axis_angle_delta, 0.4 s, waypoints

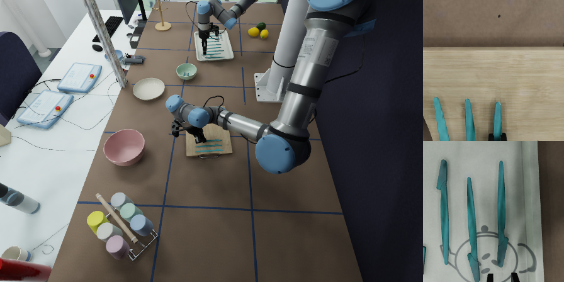R 470 -304 55, 0 -1 -100, -10 99 -1, 22. L 437 446 31, -37 -4 -93, 11 -99 0, 9. Camera 375 1115 994, 2 -57 -82, -100 -3 0

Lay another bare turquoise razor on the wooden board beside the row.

right position: -1.2 0.0 -2.6; rotation: 0.23 -0.18 -0.96 0.2; gripper: 2.2
left position: 0.0 0.0 0.3; rotation: 0.06 -1.00 -0.06 0.3; gripper: 2.4
